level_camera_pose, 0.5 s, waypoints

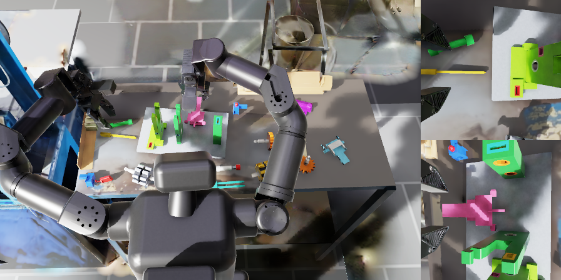R -57 1090 857, 2 96 26, -100 0 9, 49. L -391 1169 802, 31 95 -3, -10 0 -100, 53. Camera 1276, 0 85 52, 100 0 0
R486773464502596526400500509049 L402792450531595497490500400053

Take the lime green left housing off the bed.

R485770464501597526400499509050 L420791450540592496490500400092
